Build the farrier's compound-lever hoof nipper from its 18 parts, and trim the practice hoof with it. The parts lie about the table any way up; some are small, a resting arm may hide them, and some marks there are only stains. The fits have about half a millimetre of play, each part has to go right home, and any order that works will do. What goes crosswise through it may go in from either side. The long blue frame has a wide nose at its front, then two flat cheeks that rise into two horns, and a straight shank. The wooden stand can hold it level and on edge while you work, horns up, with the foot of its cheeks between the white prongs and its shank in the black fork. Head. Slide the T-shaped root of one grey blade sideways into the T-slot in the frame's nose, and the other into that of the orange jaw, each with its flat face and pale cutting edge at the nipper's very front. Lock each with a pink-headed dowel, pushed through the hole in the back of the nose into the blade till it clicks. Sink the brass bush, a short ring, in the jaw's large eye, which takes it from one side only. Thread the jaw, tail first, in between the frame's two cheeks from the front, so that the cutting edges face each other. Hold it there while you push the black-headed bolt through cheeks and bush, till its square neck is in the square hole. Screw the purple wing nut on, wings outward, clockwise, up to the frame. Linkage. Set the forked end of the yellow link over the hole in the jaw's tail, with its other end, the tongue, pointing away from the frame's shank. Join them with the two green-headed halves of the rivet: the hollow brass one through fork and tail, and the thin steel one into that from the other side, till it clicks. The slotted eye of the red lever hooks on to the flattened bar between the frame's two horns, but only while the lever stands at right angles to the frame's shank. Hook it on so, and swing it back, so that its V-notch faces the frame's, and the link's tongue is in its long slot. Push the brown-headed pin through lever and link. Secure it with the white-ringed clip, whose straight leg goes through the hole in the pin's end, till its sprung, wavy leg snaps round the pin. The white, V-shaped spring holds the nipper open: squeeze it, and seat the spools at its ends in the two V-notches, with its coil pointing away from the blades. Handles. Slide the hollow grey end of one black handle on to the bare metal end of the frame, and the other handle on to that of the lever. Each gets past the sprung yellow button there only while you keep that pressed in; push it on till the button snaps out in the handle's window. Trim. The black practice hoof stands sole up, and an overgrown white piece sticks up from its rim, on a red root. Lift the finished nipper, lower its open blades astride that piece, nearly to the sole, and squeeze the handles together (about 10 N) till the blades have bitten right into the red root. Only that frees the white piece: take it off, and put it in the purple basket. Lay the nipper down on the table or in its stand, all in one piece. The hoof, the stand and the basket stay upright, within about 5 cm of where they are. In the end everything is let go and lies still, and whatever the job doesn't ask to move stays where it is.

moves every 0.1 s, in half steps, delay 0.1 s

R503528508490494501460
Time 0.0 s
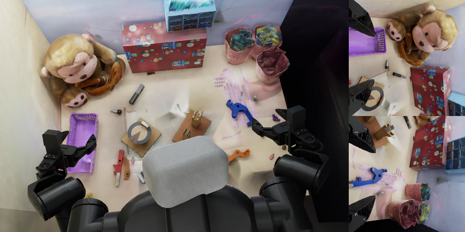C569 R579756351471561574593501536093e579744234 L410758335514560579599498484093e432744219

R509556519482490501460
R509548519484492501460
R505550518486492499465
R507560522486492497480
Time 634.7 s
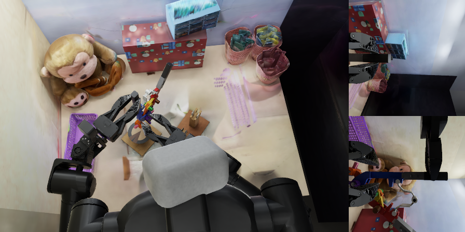C569 R467757345421499561561503579039e586745253 L466723354563501577577502437020e419740219

hold
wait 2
R493494510496500500491
R487488519494500502491
R482480523498500504493
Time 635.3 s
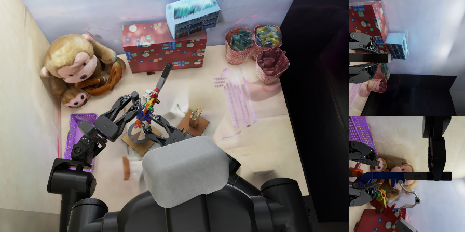C569 R466758345421501561561504579035e585745253 L466723354563501577577502437020e419740219

R483488519
R489498511
R489500509
R487500509
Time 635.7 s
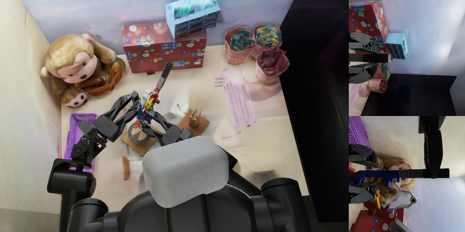C569 R464756349421500561561505579031e582746255 L466723354563501577577502437020e419740219

R488500507
R490500505
R490500505
R488498507
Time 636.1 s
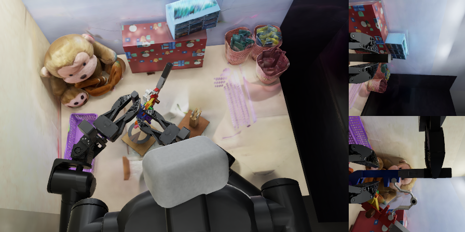C569 R462756350421500561561506579031e581747257 L466723354563501577577502437020e419740219

R488500507e499500520
R492500503e505498520
R498500502500500498469
R500500502500500498469
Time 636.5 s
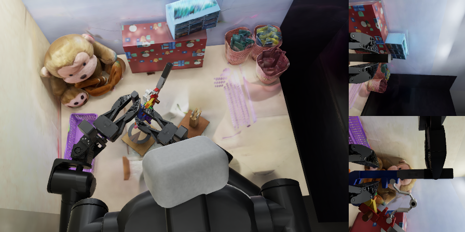C569 R460756351421500561561505579027e580747259 L466723354563501577577502437020e419740219

R500498500500500500478
R500496500500500500483
R500498500500500500483
R500498500500500500483
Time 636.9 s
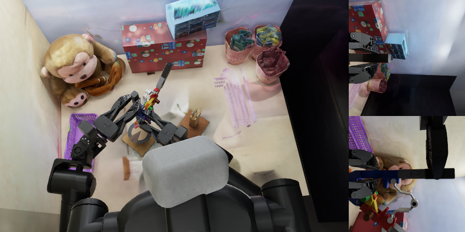C569 R460757351421501561561505579018e580747259 L466723354563501577577502437020e419740219

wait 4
L500500500500500500537
L500500500500500500537
R500496500 L498504500500500500532
R500492502 L498510500498500500515
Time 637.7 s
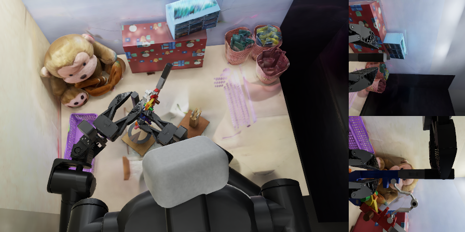C569 R460757351421502561561505579018e581747259 L466722354564500577577502437046e419740219

R500492502 L498510500
R500492502 L498508500
R500494502 L498506500
R500494502
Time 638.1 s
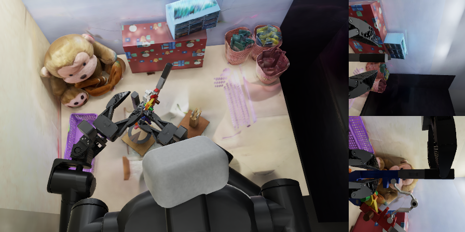C569 R460757351421502561561505579018e581747259 L466722354564500577577502436056e419740219

hold
L485500481
L470500462
R509474509 L466498462
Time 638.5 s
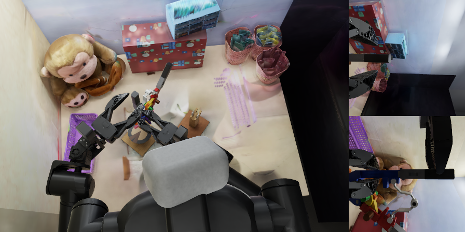C569 R460757351421501561561505579018e581747260 L464723352564501577577502436056e419739217

R517446517 L472498468
R523430524 L478496473
R535438520494500498490 L485500483503500508500
R547448515486498495490 L492500493509500517500
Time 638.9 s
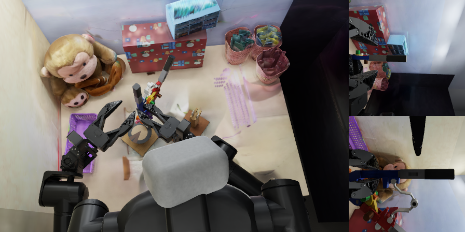C569 R463747354421503561561507579018e584746261 L459723346563501577577503436056e419736210

R543456513492498497490 L498500498507500514500
R552466509488500493490 L500504498507502514500
R564486502477498486490 L498508496511502519500
R550482505487500491490 L498508498507500512500
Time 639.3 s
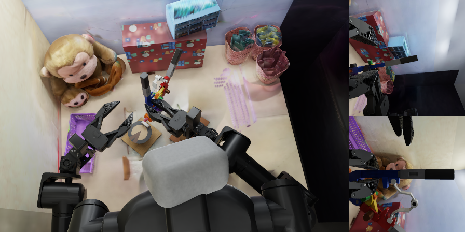C569 R473741355420514559560514579018e591743264 L457723345563504578576516437056e417734208

R552486505489500489490 L498514498505500512500
R561510494479498485490 L496516498509500519500
R576510501479500479490e521486511 L496528496511500521500
R574506501479502479490e509492517 L496534496513498521500
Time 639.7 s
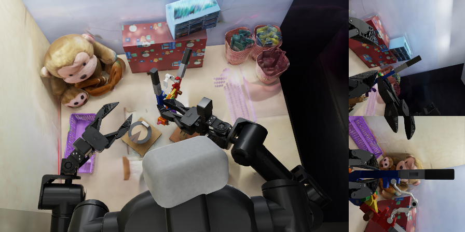C569 R484742354422530554561519577018e598739267 L456726345562507578574529439056e416733207

R570508499481504479490 L494544498511496521500
R570512501481502479490 L496550498509496521500
R570518499481502477490 L496558500507494518500
R574518503484506475490 L498564500505494518500
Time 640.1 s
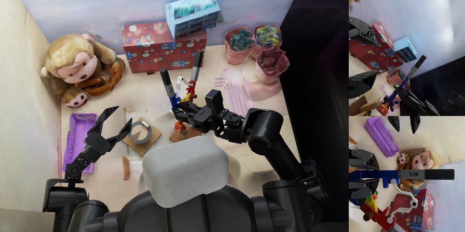C569 R497745351428550548564521574018e599737272 L455735345558510581569546444056e417732205

R570520503484506475490 L500572502499492514500
R564522500483504477490e525466548 L502574502495490512500e526510494
R540514505489504487490e542460531 L504546500496494506500e522508495
R546524499487504481490 L506542502490494501500
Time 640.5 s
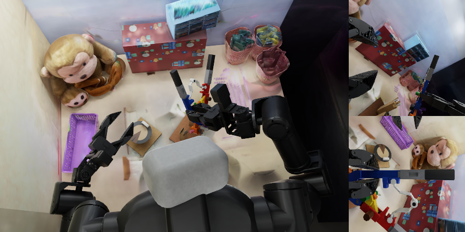C569 R510748351439566544570518570018e601733280 L454749345552517584567554448056e420733204

R557532488483502477490 L506558506484490503500
R569536490482504473490e560426536 L509564509480490503500
R571538493482506471490e564416534 L513556509480492501500
R571542489482506469490 L513546509480492499500
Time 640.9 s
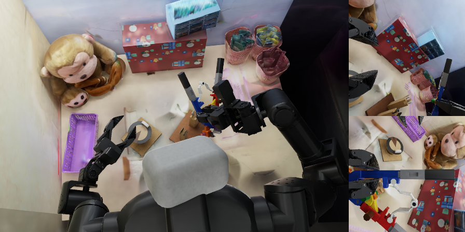C569 R520753349451578538574515566018e610722286 L454761346545529584569549446056e422734204

R571540491482506471490 L514542507478494497500
R569540490482508473490 L513536509478496497500
R571542491482508473490e521450521 L513532511478496497500
R571544489482508473490e517452521 L515528509478496495500
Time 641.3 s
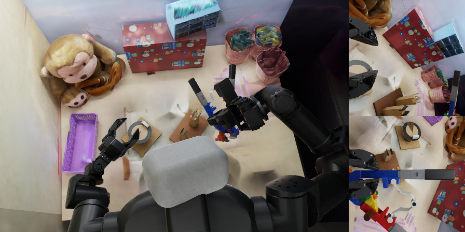C569 R533760347469590529579508561018e615712292 L455772347542543580572538442056e424737208

R575544491482510471490 L515528509478496495500
R571546489482510473490 L513526511478498495500e491516544
R567548488480510475490 L513522511478500495500e489516547
R547532493487506485490e507470512 L509510509488500497500
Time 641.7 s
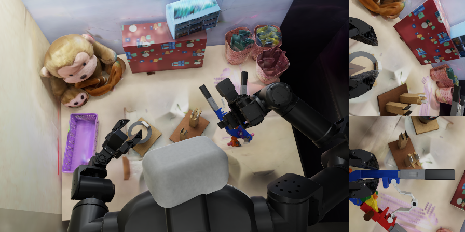C569 R545769344487597519584500555018e617705295 L457780348541555573575525439056e425741215

R544534495489506485490e507470512 L509508509488500497500
R559542492485510481490 L508518505482500495500
R551540491487508483490 L507508508488500497500
R543544491487506487490 L506510506488500497500
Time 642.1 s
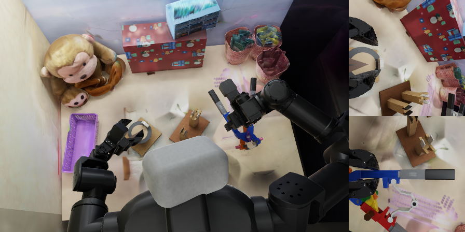C569 R554776343499599510587496550018e617702298 L458783349542562567576516437056e424743222

R543554491485508487490e493492514 L508514505484500495500
R545556491487510485490e493488514 L506512506484500497500
R539556492491506487490 L508510507486500497500
R530564494493504492490 L508510507486502497500
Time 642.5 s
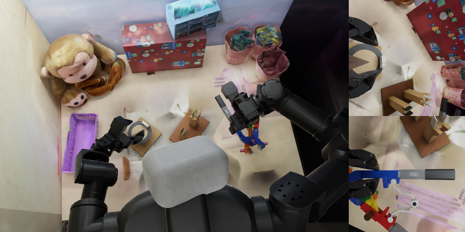C569 R561785342507600503589492546018e615702300 L458786349543568560577507436056e423744229

R527566490490504493490 L506510504486502497500
R521542489492502495490 L504504506492500497500
R514534493 L504500504
R510536495
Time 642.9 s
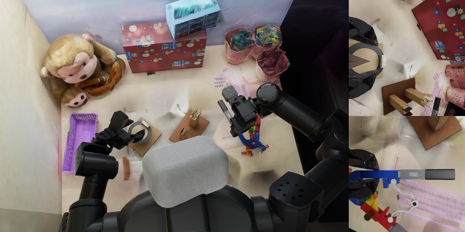C569 R564795341510599499589491544018e613705301 L459788350545571554577501436056e422745235

R510536493
R510528495e498500502
R510522497e500498502
R514518497
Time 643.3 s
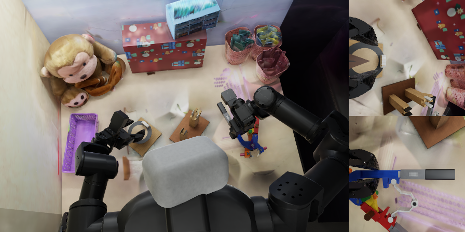C569 R564801341510599499589492544018e611707301 L459788350545571554577501436056e422745235

R514516497
R510516493
R510516493
R510514495
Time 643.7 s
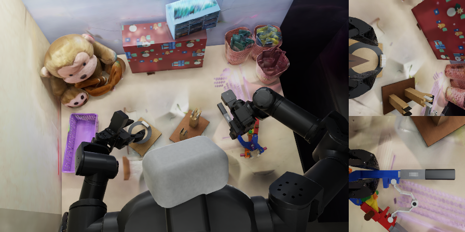C569 R564804341510599499589491545018e611707301 L459788350545571554577501436056e422745235

R510514495
R510510495
R510506495
R510504495
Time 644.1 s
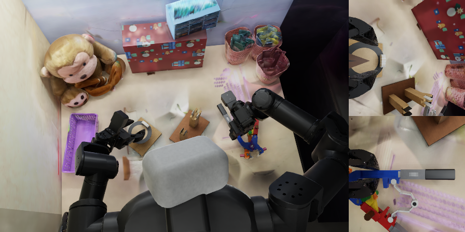C569 R564805341510599499589491545018e611708301 L459788350545571554577501436056e422745235

R510504495
R508504495
R510504495
R508502497
R504502498
hold
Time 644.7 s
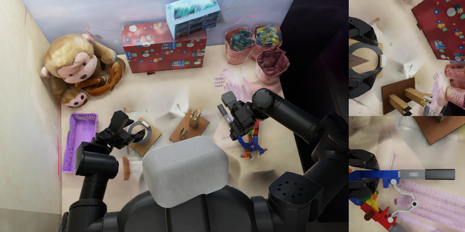C569 R565806341511599498589491544018e611708301 L459788350545571554577501436056e422745235

hold
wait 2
R500510498498500498490 L512512503498502502500
R502516498 L524522508496504502500
R500514500498500498490 L522518507
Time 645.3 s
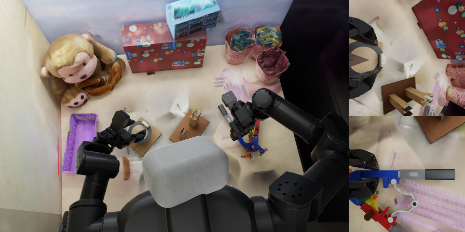C569 R565807341512599497589491544018e610708301 L461789350545572553576500435056e422745236

R500510500 L513514511
R498508500500500498490 L509516513
R500508502 L507514512
R498508500498500498490 L505512508
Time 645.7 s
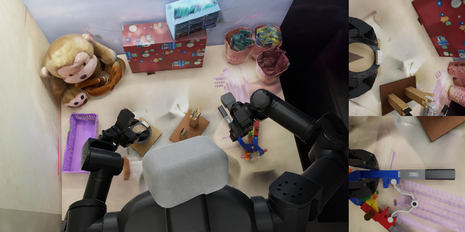C569 R566809340513599497589490544018e609709302 L464793352546572552575499434056e424746239

R500506500 L505508508
L504506506
R500502502 L502504506
R498504502 L502506506
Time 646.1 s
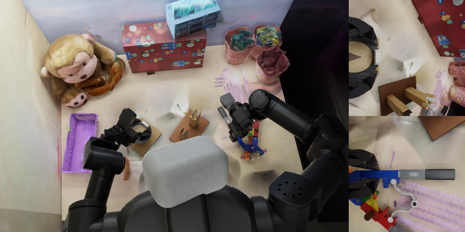C569 R566810340514599496589490544018e608710302 L465794353546572552575499434056e425746240

R498506502500500498490 L503508508
R498506500 L503506508
L502502504500500502471
L500500502500500502471
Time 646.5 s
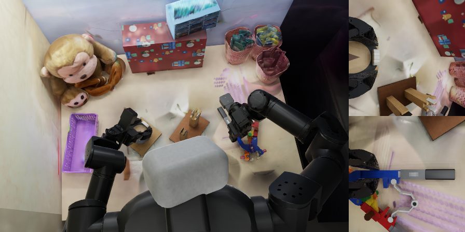C569 R565811340514599496589489544018e607710303 L466796354546573552575499434053e426747240

L498500502500500500477
L498498502502500500491
L498498502502500500492
L498498500500500500492
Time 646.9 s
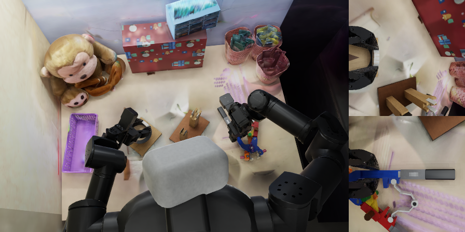C569 R565811340514599496589489544018e607710303 L466796354545573552575500434036e426747241

L498498500
hold
L500500502
hold
L500496500
R500502500 L500492500
R500504500 L500492500
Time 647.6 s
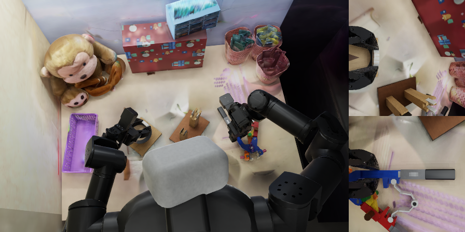C569 R565811340514599496589489544018e607711303 L466795354545573552575499434036e426747241

L500490500
R500504500 L500490500
R500504500 L500488500
L500492500
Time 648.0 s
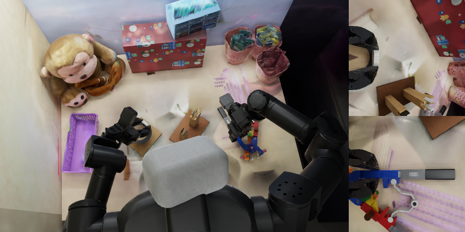C569 R566812341515599496589489544018e607711303 L466793354546573552575499434036e425747241

R498504498 L500492502
R498504498 L500492500
R498506500 L500490500
R500500500 L500500500
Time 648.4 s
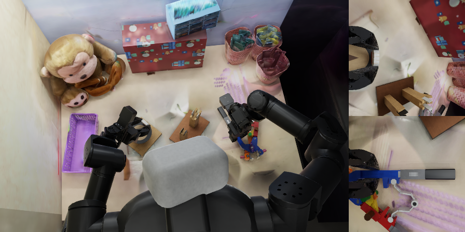C569 R566812341515599496589489544018e607711303 L466792354545573552576499434036e425746242

L500500500
hold
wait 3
R500500498500500500514
R500500498500500500510
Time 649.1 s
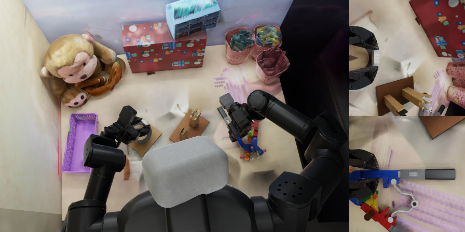C569 R566812341515599496589489544018e607711303 L466791354545573552575499434036e425746242

R500500498500500500508
hold
hold
hold
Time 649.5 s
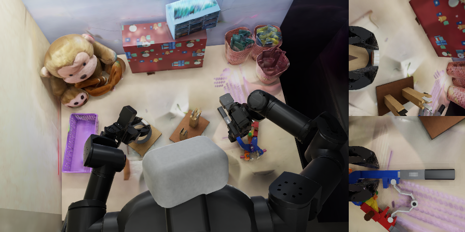C569 R566812341514599496589489544026e607711303 L466791354545573552575499434036e425746242

hold
R498492500 L500492500
R498484500 L500486500
R496470502 L500480502
R496460506 L500480500
R496442506 L500480502
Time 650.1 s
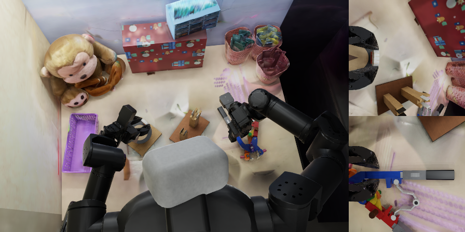C569 R565808340515599495589489544026e608709303 L466789354545573551575499434036e424746243

R498430506 L502482502
R500440506 L502486502
R500442506 L500490500
R500434502 L500490500
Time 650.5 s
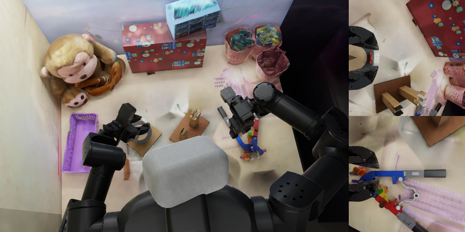C569 R565796340514599495589489544026e611704303 L466786354546573552575499434036e423746244

R500432506e517450511 L500490500
R500454506e511454511 L500492500
R502462506 L500494500
R500466502 L500494500
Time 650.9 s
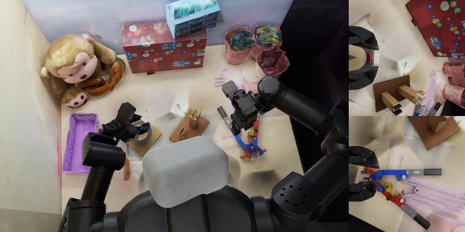C569 R565785341514599496589489544026e614697304 L466784354545573552575499434036e423746245

R500466504 L500494500
R500472504e506468506
R500478504e503464508 L500498500
R502480504 L500498500
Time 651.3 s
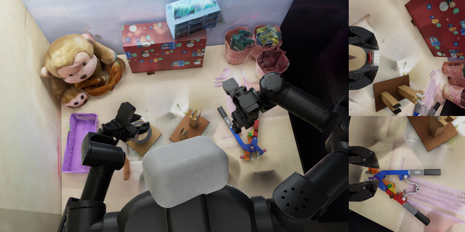C569 R564779341514599496589489544026e615693305 L466783354545573552575499434036e423746245

R502486502 L500498502
R500488502 L500498500
R500488502e502476506
R500488502e502472506 L500498500
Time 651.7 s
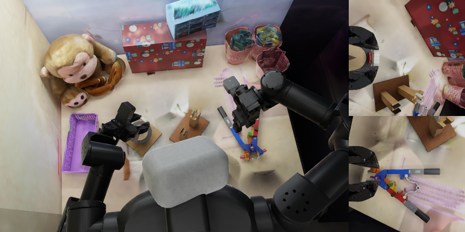C569 R564777341514599495589489544026e615689306 L466783354545573552575500434036e423746245

R504486504
R500492504
R500496502
hold
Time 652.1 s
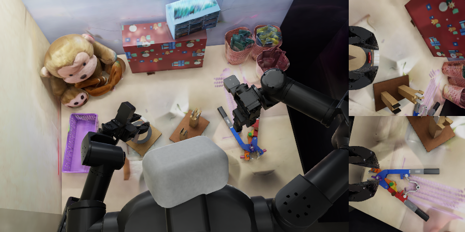C569 R565775341514599496589489544026e615686306 L466783354545573552575499434036e423746245

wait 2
L494496504e500500500
L477490517506500504490e500500500
L454482533513502509490e500500498
L433476542517504515490e498500498
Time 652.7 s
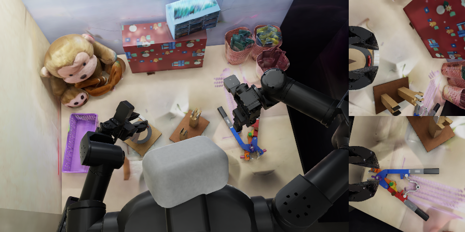C569 R565775341515599496589489544026e616686306 L463781357544572554575504433036e422746246

L411478540517506523490e498500498
L400480534516508529490e496498498
L386488521512510535490e496498496
L378502502501514542490e496498496
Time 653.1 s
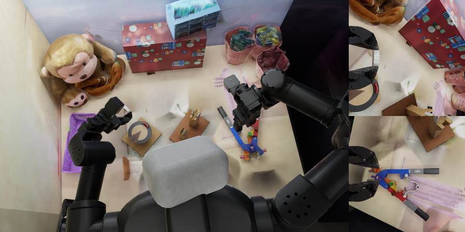C569 R565775341514599496589489544026e616686306 L445775364534572560567526430036e422745245

L371516486493514548490e496498500
L372524470485512547490e498498498
L371532452477510547490e498500498
L376536438469508544490e498500496
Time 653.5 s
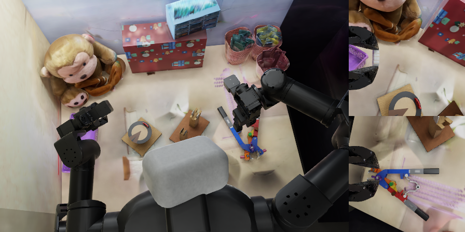C569 R565775341514599496589489544026e616686306 L419778360513584552547541422036e421745245

L388534431467504538490e496498498
L406528436470502530490e498500496
L427522445476500523490e500500496
L456514465485500513490e500500498
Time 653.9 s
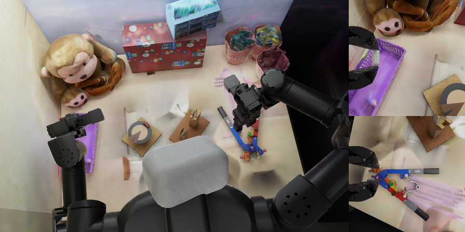C569 R565775341515599496589489544026e616686306 L398783347491594532533534412035e420745245

L485508485494500504490e500500498
L496504496
L498504498
L500504498
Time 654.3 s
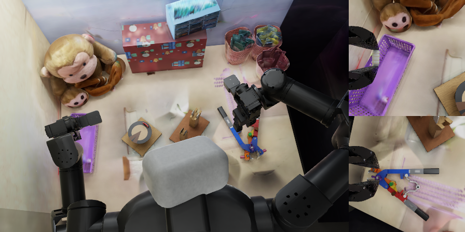C569 R565775341515599496589489544026e616686306 L394785344487595528532531411036e420745244

L500504498
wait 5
L500524500498500502490
L498550500498502504490
L500564498496504506490
L500564496496504506490
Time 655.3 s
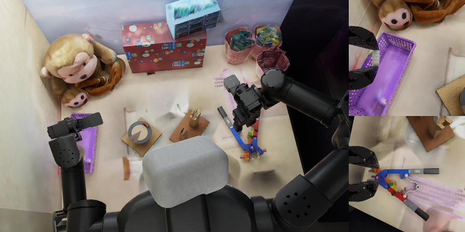C569 R565775341515599496589489544026e616686306 L393791345486595528531531410036e420745244

L500562498498504506490e493498492
L500556496498502506490e490496493
L498540494
L500530498
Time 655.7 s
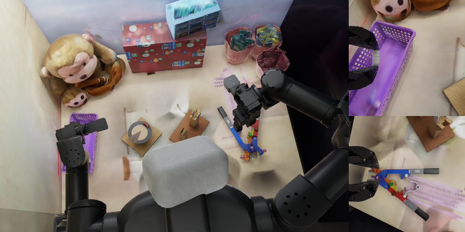C569 R565775341515599496589489544026e616686306 L393802345483595527529531409036e420745242

L498528502
L500526502
L502520502
L502514502
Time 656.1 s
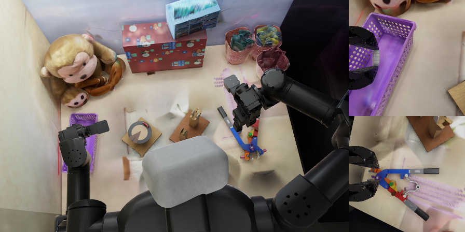C569 R565775341515599496589489544026e616686306 L392808344482595526529531409036e421745242

L502512502
L502510504
L502510504
L502510504
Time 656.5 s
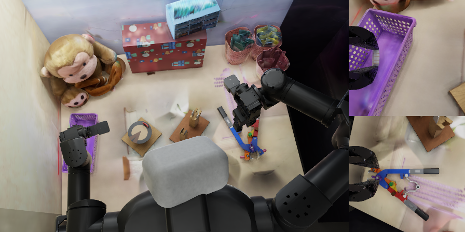C569 R565775341515599496589489544026e616686306 L392810344482595526529531409036e421745242

L504510502
L504506502e490496503
L502502502e490496503
hold
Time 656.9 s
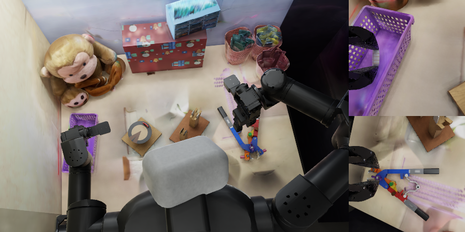C569 R565775341515599496589489544026e616686306 L393812345483595527529531409036e421745242

hold
hold
hold
L500498502498500500514
L500498502498500500512
